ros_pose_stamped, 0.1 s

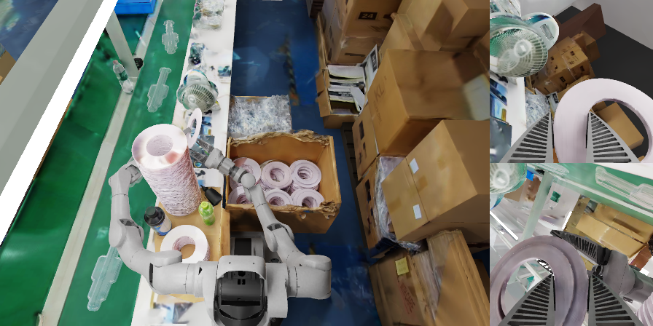R 642 268 228, 47 86 22, -74 51 -44, 51. L 720 299 221, 75 -66 -4, -32 -41 85, 52. Camera -122 -3 1321, 52 0 -86, 2 -100 1
right_pose: {position: {x: 0.6425, y: 0.2683, z: 0.2278}, orientation: {x: -0.435, y: 0.449, z: 0.233, w: 0.745}}
right_gripper: {position: 0.0506}
left_pose: {position: {x: 0.7204, y: 0.2988, z: 0.2213}, orientation: {x: 0.714, y: 0.109, z: 0.443, w: 0.531}}
left_gripper: {position: 0.0519}

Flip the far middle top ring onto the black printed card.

right_pose: {position: {x: 0.6425, y: 0.2689, z: 0.2269}, orientation: {x: -0.436, y: 0.449, z: 0.233, w: 0.745}}
right_gripper: {position: 0.0657}
left_pose: {position: {x: 0.7204, y: 0.2989, z: 0.2220}, orientation: {x: 0.713, y: 0.109, z: 0.444, w: 0.531}}
left_gripper: {position: 0.0444}
